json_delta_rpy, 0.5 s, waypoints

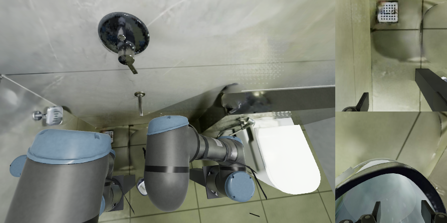R 232 6 412, 22 -8 -97, 87 46 16, 58. L 157 494 600, 0 0 -100, 1 -100 0, 87. Camera 121 26 1457, 34 -9 -94, -9 -99 6

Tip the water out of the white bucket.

{"right": {"position": {"x": 133.8, "y": -21.9, "z": -55.0}, "rotation": {"roll": 0.4, "pitch": 20.3, "yaw": 28.4}}, "left": {"position": {"x": 0.0, "y": -0.1, "z": 0.0}, "grip": 1.00}}
